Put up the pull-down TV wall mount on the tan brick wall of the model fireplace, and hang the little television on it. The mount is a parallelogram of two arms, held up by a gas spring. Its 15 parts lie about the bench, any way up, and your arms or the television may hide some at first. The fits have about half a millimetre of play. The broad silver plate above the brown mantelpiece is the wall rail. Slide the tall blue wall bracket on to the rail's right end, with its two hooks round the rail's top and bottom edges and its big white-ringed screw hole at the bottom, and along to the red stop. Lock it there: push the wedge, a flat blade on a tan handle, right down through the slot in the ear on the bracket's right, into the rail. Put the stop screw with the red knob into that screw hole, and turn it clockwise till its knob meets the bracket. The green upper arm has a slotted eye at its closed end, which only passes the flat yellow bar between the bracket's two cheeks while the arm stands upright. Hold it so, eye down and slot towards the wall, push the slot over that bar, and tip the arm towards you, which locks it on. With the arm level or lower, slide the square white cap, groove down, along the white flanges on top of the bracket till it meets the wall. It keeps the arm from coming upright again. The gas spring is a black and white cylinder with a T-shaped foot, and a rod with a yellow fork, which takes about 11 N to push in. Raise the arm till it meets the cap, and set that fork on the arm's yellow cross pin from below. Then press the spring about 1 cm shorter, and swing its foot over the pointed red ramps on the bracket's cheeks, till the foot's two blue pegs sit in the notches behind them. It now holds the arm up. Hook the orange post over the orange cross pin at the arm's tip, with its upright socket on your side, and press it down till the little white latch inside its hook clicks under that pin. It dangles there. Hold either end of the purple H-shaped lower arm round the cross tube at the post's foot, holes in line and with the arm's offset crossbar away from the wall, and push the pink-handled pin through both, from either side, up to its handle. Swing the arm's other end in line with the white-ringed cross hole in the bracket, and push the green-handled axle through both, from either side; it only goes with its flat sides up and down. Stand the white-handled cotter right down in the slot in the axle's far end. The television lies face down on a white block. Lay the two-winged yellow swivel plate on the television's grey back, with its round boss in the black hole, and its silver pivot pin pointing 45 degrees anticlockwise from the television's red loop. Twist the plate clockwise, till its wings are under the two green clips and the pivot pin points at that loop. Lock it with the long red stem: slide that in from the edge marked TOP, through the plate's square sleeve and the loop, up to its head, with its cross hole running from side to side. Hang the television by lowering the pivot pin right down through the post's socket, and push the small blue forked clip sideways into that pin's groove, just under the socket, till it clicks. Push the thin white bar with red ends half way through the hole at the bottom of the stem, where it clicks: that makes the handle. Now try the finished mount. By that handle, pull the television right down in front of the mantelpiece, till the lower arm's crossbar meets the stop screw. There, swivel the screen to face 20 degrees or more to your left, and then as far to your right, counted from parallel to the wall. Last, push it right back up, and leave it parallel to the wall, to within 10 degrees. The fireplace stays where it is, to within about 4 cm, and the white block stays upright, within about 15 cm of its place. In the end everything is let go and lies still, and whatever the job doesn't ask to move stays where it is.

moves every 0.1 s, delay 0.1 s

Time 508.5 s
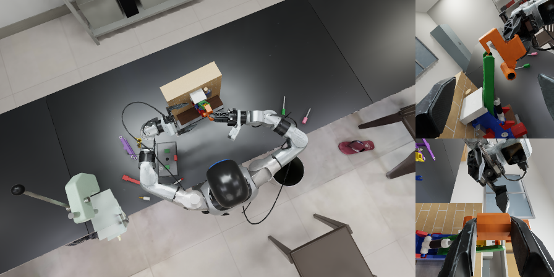C578 R500724319400499502501400502030e586728298 L483722323593492535533559426082e444731261

hold
R501498500
R501499501
R501500502
R500501502
R500501503
R501501502
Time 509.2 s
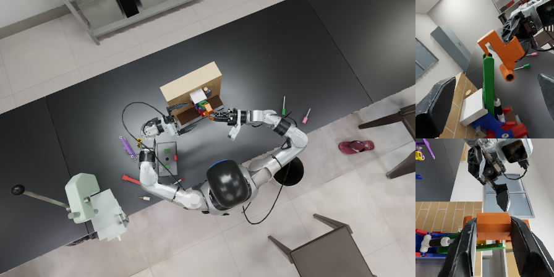C578 R500724320400499502501400501030e586728298 L483721323593491535533559426082e444731262

R501501502
hold
hold
hold
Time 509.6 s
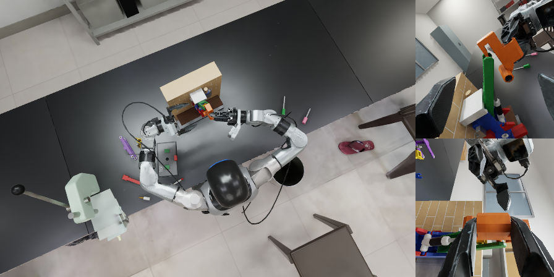C578 R500725320400499503501400501030e586729298 L483721323593491534533559426082e444731262

hold
R500500502
R499501503
R498501504
R497501505
R497501505
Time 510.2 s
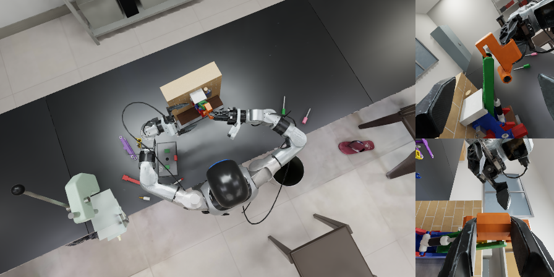C578 R500725321400498502502400501030e585730299 L483721323593491534533559426082e444731262

R498501505
R499502504
R499502503
R499503501
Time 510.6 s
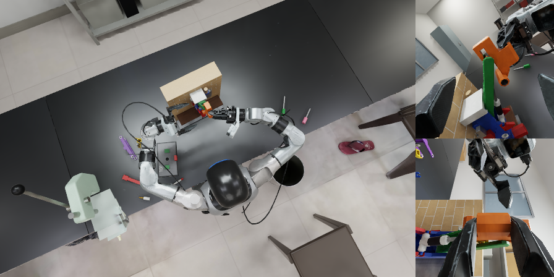C578 R499725322400498502502400502030e584731300 L483721323593491534533559426082e444731262

R499503501
R500503500
R500505500
R500506500
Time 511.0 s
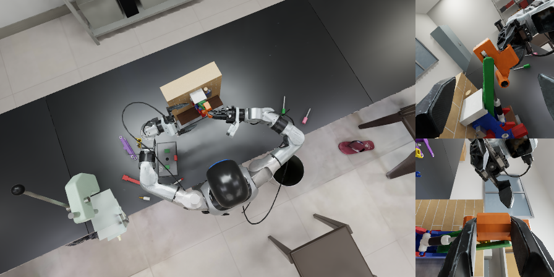C578 R499726323400498502502400501030e584732301 L483721323593491534533559426082e444731262

R499507500
R499508500
R499507500
R500507500
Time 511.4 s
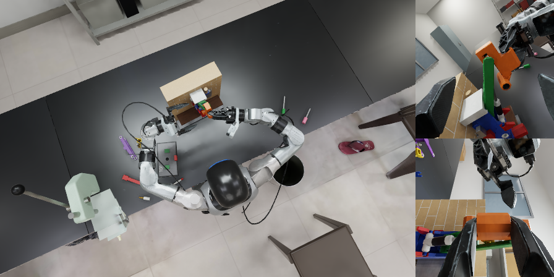C578 R499727323400498502503400501030e584732301 L483721323593491534533559426082e444731262

R500508501
R500509501
R500510500
R500509499
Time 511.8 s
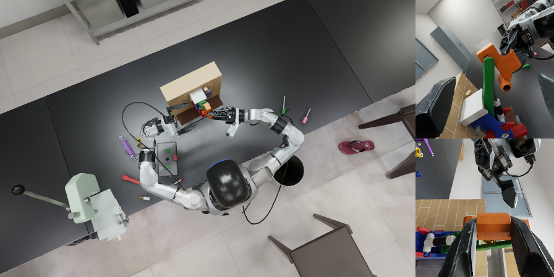C578 R499728323400497502503400501030e584733301 L483721323593491534533559426082e444731262

R500505499
R499503500
R500503500
R500503500
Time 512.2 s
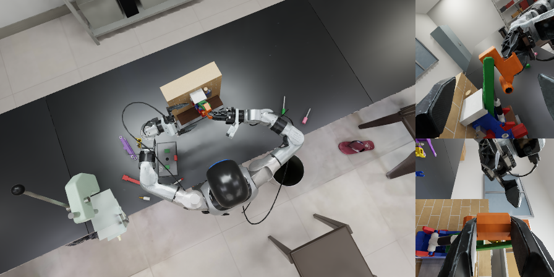C578 R499729323400497502503400501030e584733301 L483721323593491534533559426082e444731262

R500503499
R500503499
R500503499
R500503500
R500503500
R500501501
R500499501499500498490
R500497500
R499496499498498498490
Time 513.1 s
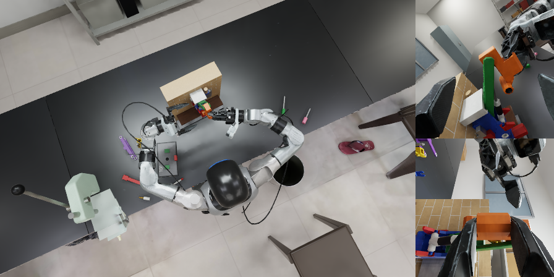C578 R499729323400499502501400501030e584733301 L483721323593491534533559426082e444731262

R499495499
R499495499
R499496499
R499496499
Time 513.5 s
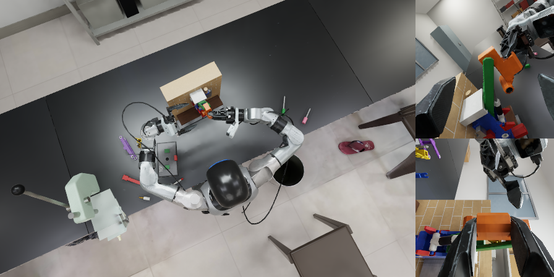C578 R499729323400501501499400502030e584733301 L483721323593491534533559426082e444731262

R499496499
R499496499
R499496499
R499496499
R499496499
R499496499
R499496499
R499498499
R499500499
R499502499
R500502499
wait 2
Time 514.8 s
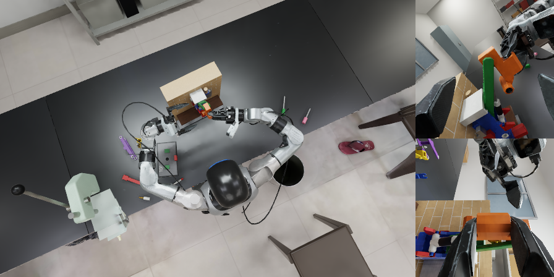C578 R499729323400500501500400503030e584733301 L483721323593491534533559426082e444731262

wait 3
R499500500
R499498501
R499497501
R499496500
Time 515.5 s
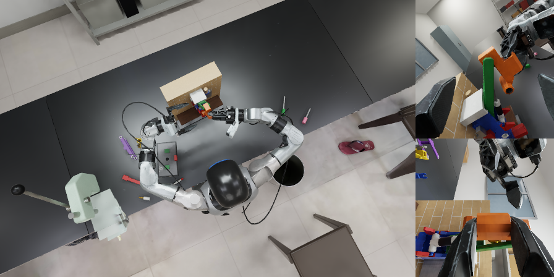C578 R499729323400500501500400502030e584733301 L483721323593491534533559426082e444731262

R499496500
R500500500500500500490
hold
hold
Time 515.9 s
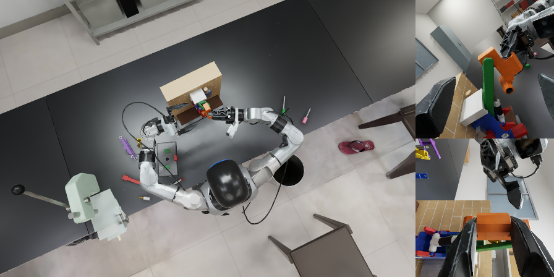C578 R499729323400501500499400502030e584733301 L483721323593491534533559426082e444731262

hold
hold
R500499500499500502490
hold
hold
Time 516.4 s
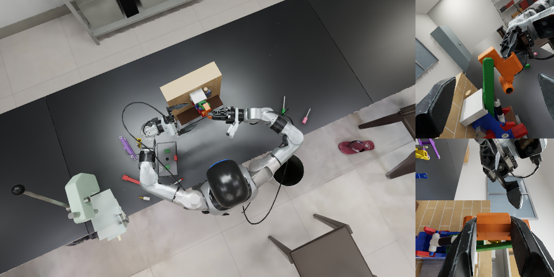C578 R499729323400500500500400502030e584733301 L483721323593491534533559426082e444731262

hold
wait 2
R500499500
R500498500500500500514
R500499500500500500512
